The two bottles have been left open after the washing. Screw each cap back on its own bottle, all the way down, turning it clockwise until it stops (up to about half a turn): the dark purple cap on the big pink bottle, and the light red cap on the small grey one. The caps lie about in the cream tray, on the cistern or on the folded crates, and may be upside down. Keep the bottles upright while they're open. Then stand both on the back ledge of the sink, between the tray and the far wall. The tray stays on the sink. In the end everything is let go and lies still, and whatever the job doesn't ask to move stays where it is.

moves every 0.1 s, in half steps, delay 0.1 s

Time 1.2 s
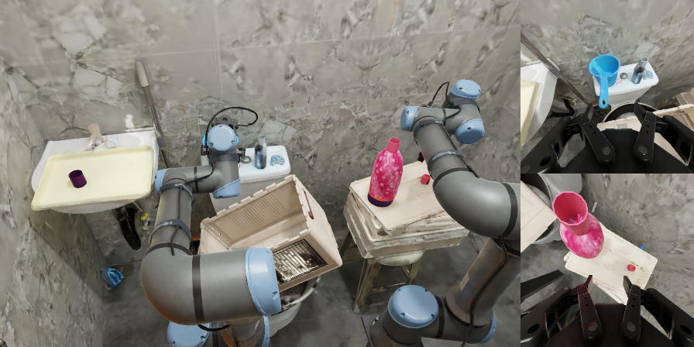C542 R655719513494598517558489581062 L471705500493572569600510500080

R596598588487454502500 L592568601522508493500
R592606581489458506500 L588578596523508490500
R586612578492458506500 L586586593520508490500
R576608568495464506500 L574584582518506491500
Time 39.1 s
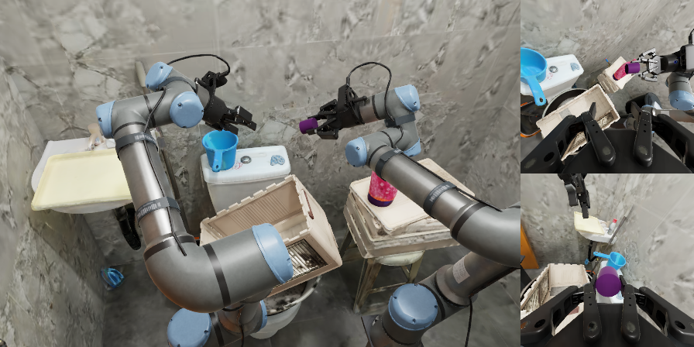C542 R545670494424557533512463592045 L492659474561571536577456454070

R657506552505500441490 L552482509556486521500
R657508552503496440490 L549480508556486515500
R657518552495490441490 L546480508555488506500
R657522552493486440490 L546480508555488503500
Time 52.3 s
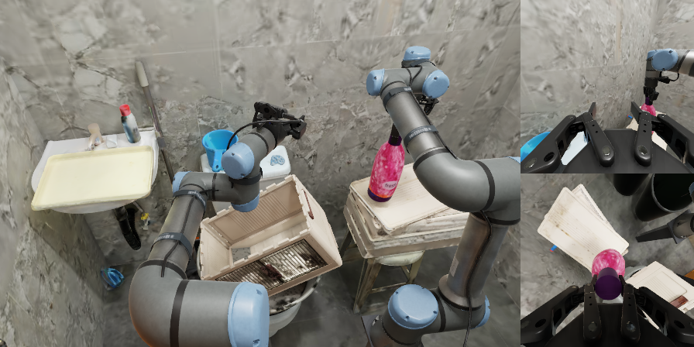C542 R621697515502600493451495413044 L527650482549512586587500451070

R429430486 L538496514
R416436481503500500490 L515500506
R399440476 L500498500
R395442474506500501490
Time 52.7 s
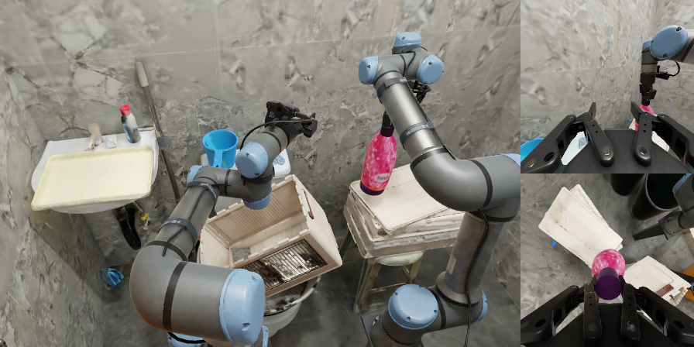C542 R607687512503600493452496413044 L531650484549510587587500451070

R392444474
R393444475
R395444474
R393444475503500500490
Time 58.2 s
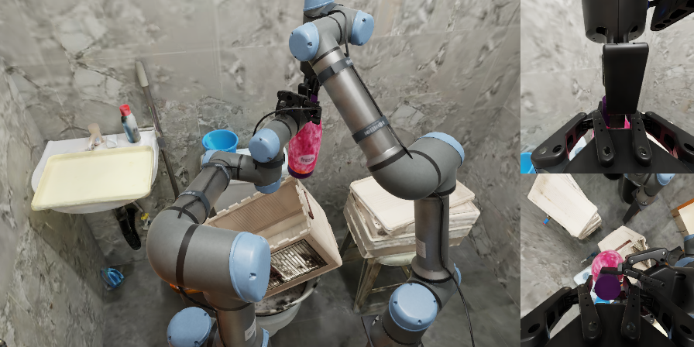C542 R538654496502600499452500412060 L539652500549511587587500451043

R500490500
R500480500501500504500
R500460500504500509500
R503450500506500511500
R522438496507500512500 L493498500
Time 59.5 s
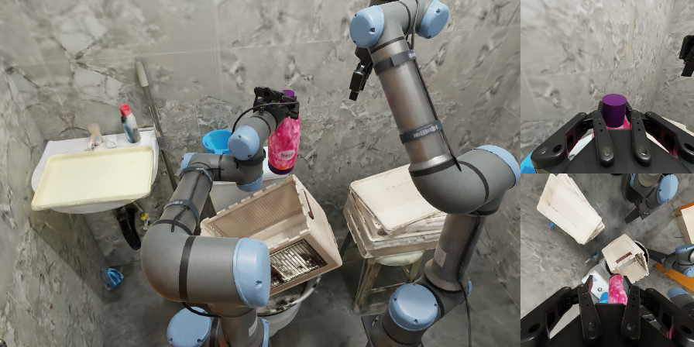C542 R577639485492600505452500412060 L515647502539510591592500460043

R637498462 L380480508498484501490
R605500470 L381478505498484501490
R585500476 L380478503498486501490
R543500487 L381476502500486500490
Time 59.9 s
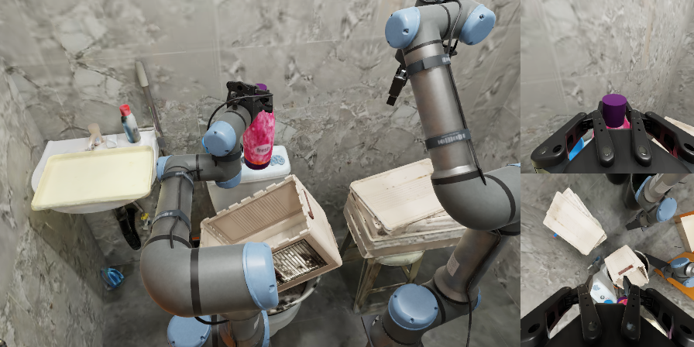C542 R598638479492600505452501412060 L494642503530510595595501469043

R520500493 L381474502500486500490
L381472502500484500490
L381470502498484501490
L383468501498486501490
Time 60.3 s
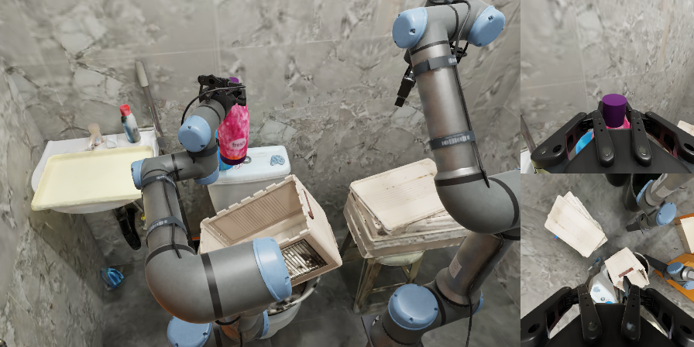C542 R600639479492600505452501412060 L473637503521510597598501479043

L383468501500486500490
L383468501500486500490
L383470501500484500490
L381468502500486500490
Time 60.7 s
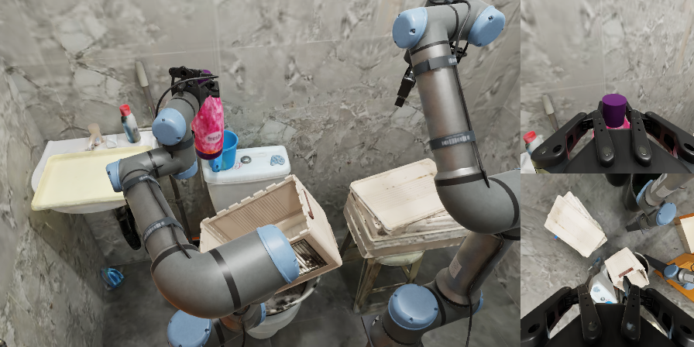C542 R600639479492600505452501412060 L452631503512510599599502487043

L381470502500486500490
L380474503500486500490
L380476503498484501490
L378478505500484500490
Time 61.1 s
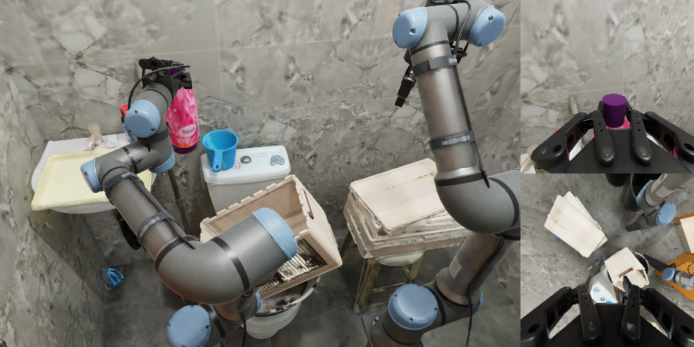C542 R600638479492600505452500412060 L430625503503509600600502496043

L378478507500484500490
L379482509499486498490
L377482510500486500490
L377488510499486498490
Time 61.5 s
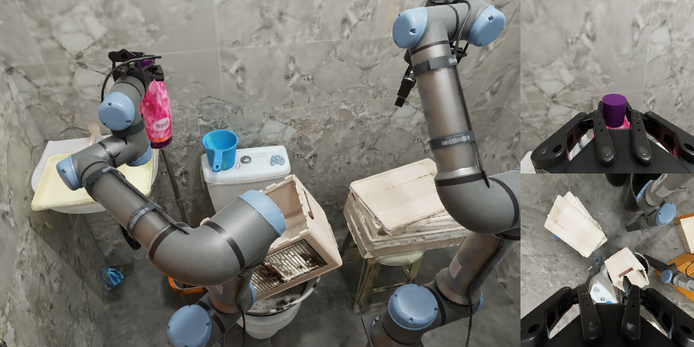C542 R600638479492600505452500412060 L409621504494509599600503506043

L377490513500484500490
L378494515500484500490
L375498517500484500490
L376502519500486500490
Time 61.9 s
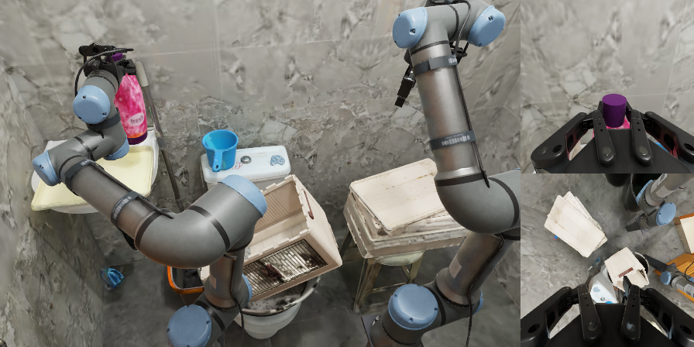C542 R600638479492600505452500412060 L387619507484509598599503515043

L377504520499486498490
L377510523500486500490
L377514526500484500490
L379520529500484500490
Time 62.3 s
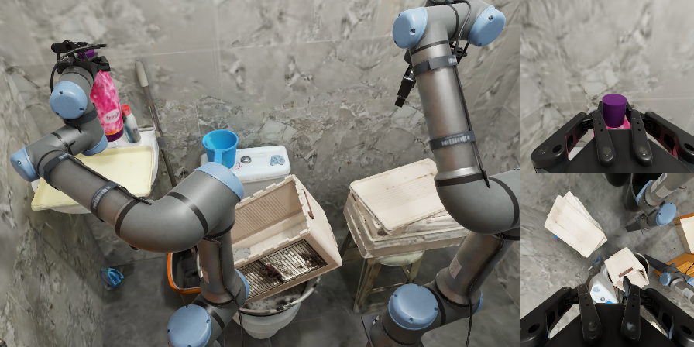C542 R600638479492600505452500412060 L365620511476508597597503524043

L380524530499486498490
L383528531500486500490
L383532534500486500490
L387538536500486500490
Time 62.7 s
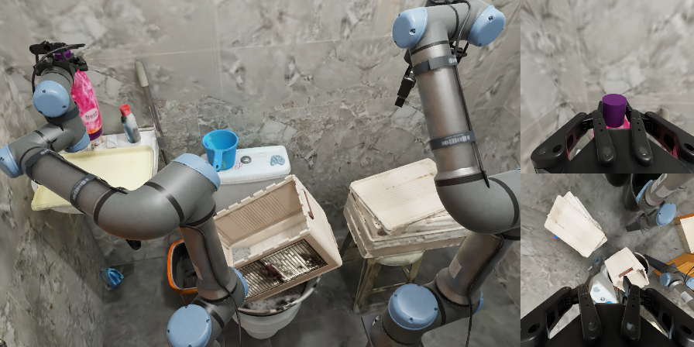C542 R600638479492600505452500412060 L345624516467508594594504533043

L388540537500488500490
L392546539500488500490
L393548541500488500490
L407552540499488498490
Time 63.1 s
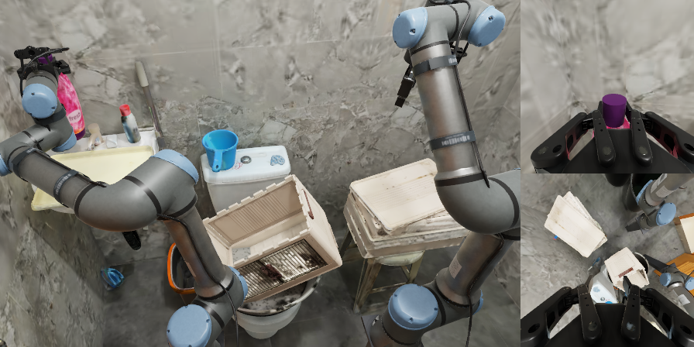C542 R600638479492600505452500412060 L325631523460508591592504540043

L423552541500492500490
L448554534502494499490
L462556529
L483552518
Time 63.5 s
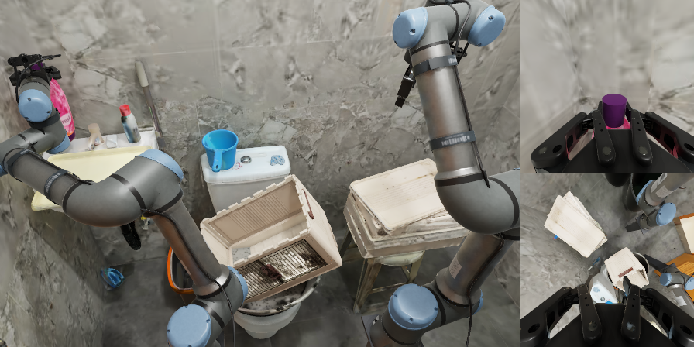C542 R600638479492600505452500412060 L314640530456507590590503544043

L491550512
L498538504
L497536502
L497520500
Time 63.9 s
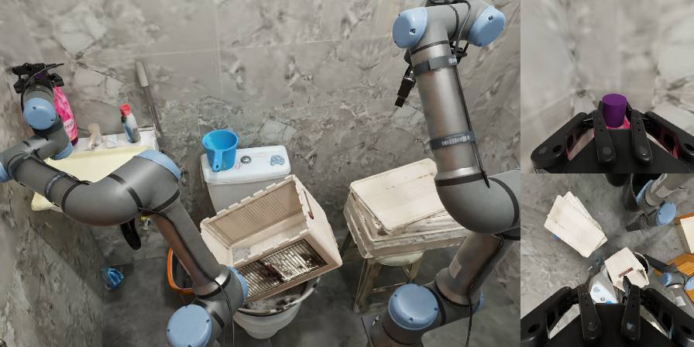C542 R600638479492600505452500412060 L314646531456507590590503544043

L497514500
L497506500
L497506500
L497506500
L497506500
L497506500
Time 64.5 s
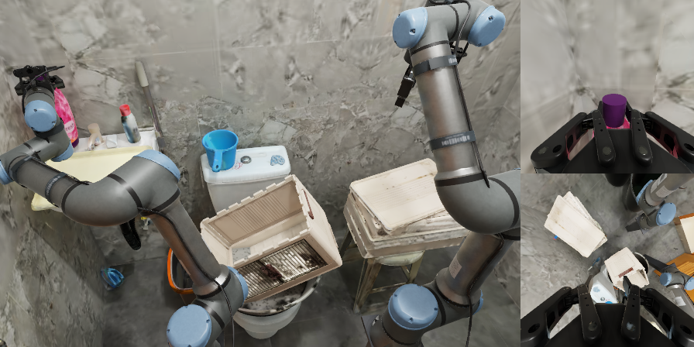C542 R600638479492600505452500412060 L314647531456508590590503544043

L498504501
hold
hold
hold
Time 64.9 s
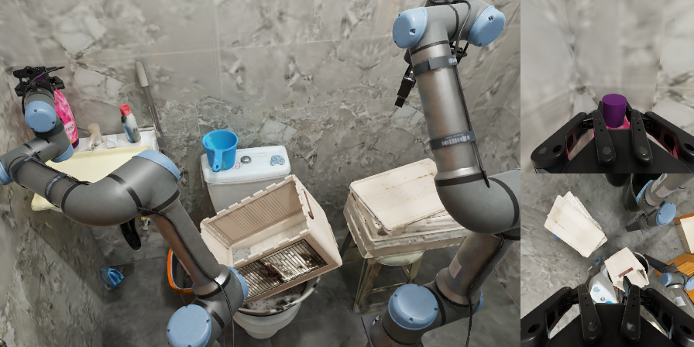C542 R600638478492600505452500412060 L313648531456508590590503544043

hold
L502500499
L502504499
L502506499
L502506499
L502508499
L502510499
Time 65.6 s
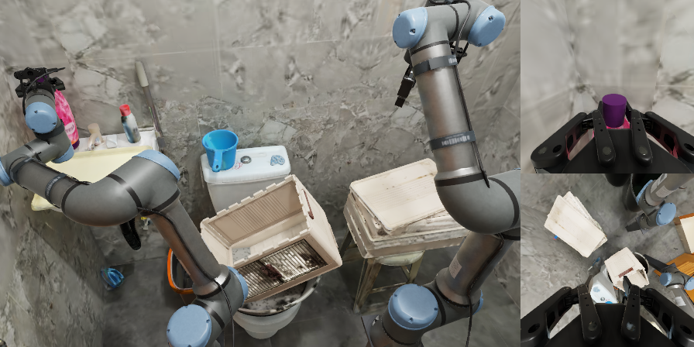C542 R600638478492600505452500412060 L313649531456508590590503544043

L502512499
L500510500
L500512500
L500512500
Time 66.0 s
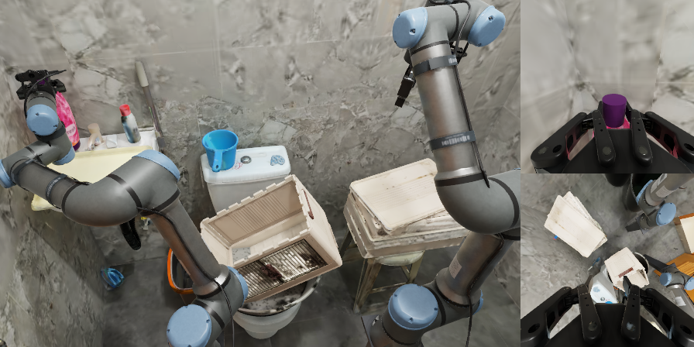C542 R600638478492600505452500412060 L313651531456508590590503544043

L500512500
L500512500
L500512500
L500514500
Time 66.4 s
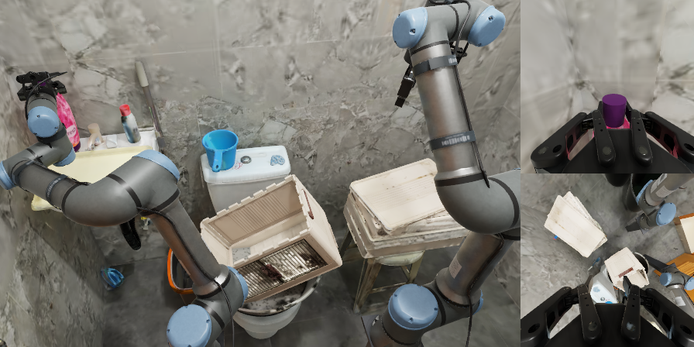C542 R600638478492600505452500412060 L314652531456507590590504544043

L498516501
L498518501
L500500500500500500490
hold
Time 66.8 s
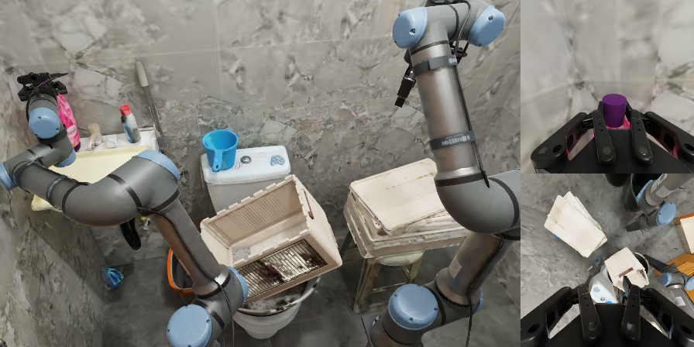C542 R600638478492600505452500412060 L314652531456506590590504544043

hold
hold
hold
L500502500500500500540
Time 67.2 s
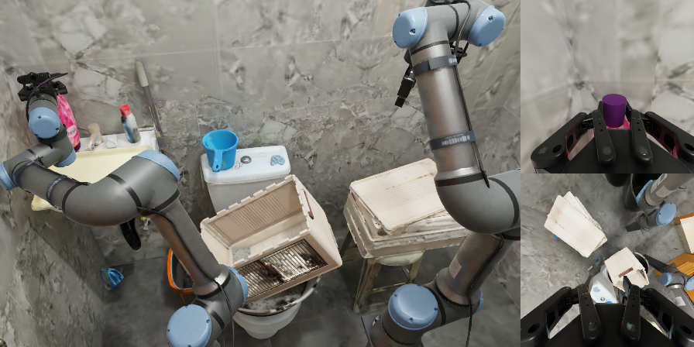C542 R600638478492600505452500412060 L314652531456507590590504544043

L500502500500500500540
L500502500500500500540
L500502500500500500537
L500502500500500500525
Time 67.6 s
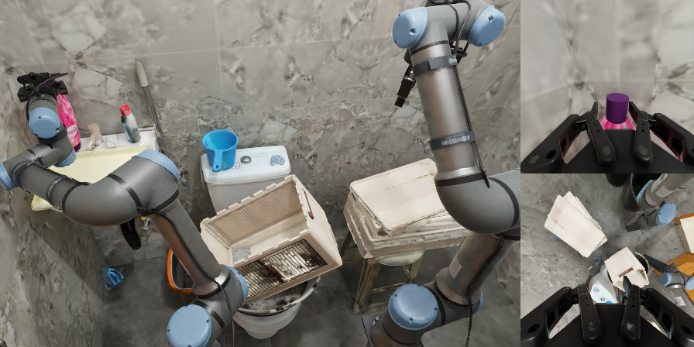C542 R600638478492600505452500412060 L314652531456506590590504544075

L500502500500500500513
hold
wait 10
L508500484
L515498466
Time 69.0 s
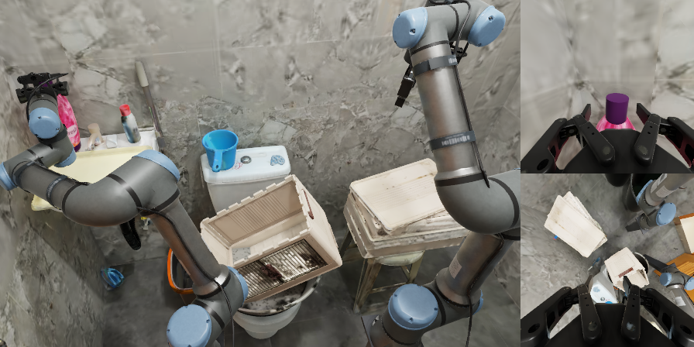C542 R600638478492600505452500412060 L314652531456506590590504544088

L528492441
L535486431
L545484411
L551480399
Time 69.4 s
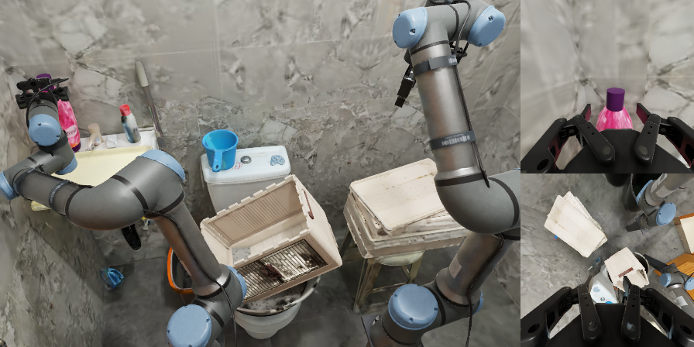C542 R600638478492600505452500412060 L320652519456507590590504544088

L551478399
L548478408
L539480425
L533484437
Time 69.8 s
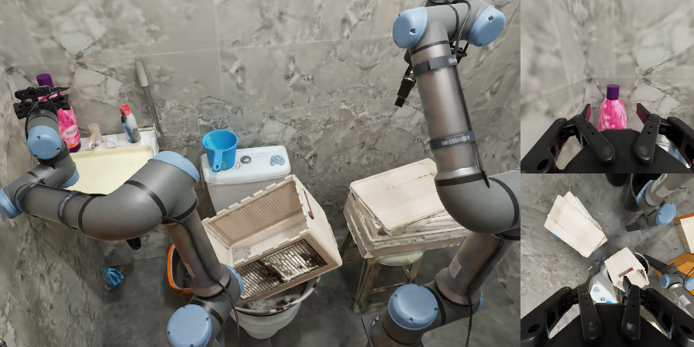C542 R600638478492600505452500412060 L328649502456507590590504544088

L519490466
L509494486
L502496499
hold
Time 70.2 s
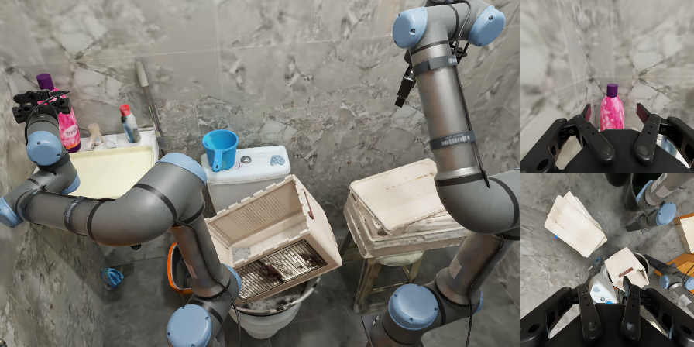C542 R600638478492600505452500412060 L330648497456506590590504544088

hold
hold
hold
hold
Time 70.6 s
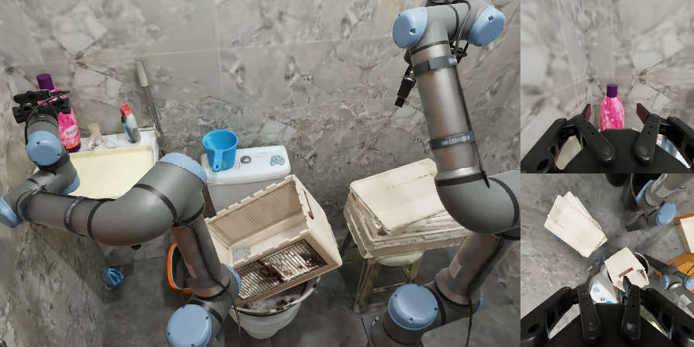C542 R600638478492600505452500412060 L330647497456506590590504544088

hold
hold
hold
hold
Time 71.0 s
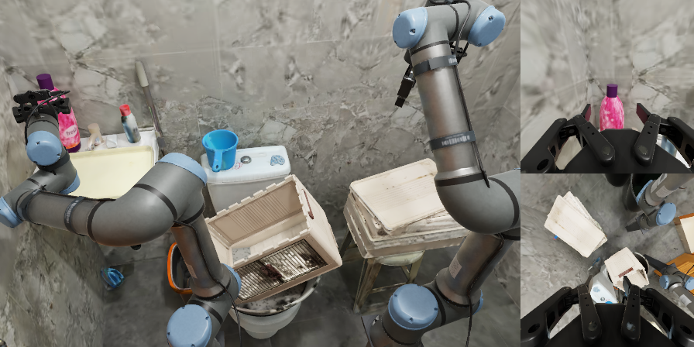C542 R600638478492600505452500412060 L330647497456506590590504544088

hold
hold
hold
hold
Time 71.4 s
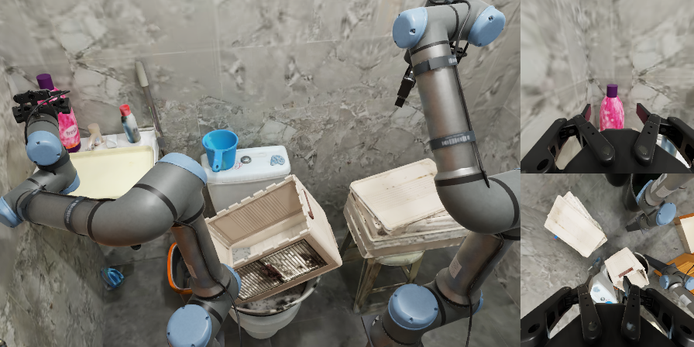C542 R600638478492600505452500412060 L330647497456506590590504544088

done
